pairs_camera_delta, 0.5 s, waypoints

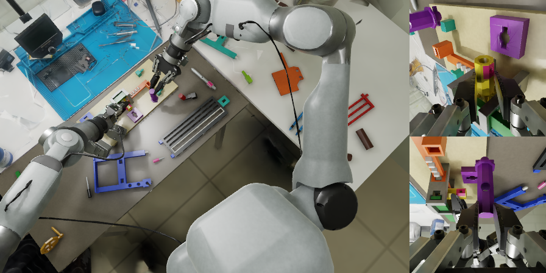R -163 -146 1027, -51 67 54, 71 68 -18, 18. L -266 -103 1075, 30 -47 83, -50 66 56, 18. Camera 1074, 0 -26 -96

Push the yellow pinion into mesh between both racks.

R: position x=-58 y=+35 z=+4 rotation rx=+0.6 ry=+1.2 rz=-0.5 grip=-18 | L: position x=+0 y=+0 z=+0 grip=-18
